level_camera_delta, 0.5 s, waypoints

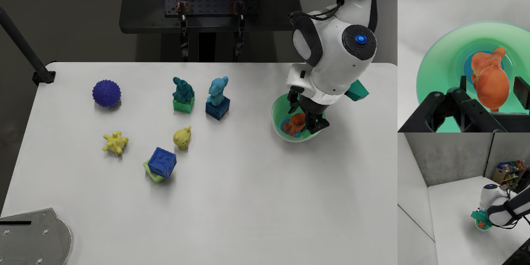R 286 775 438, -4 100 7, 43 8 -90, 61. Camera 836, 0 89 46, 100 0 0

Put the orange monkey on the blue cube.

R499501499501499500499
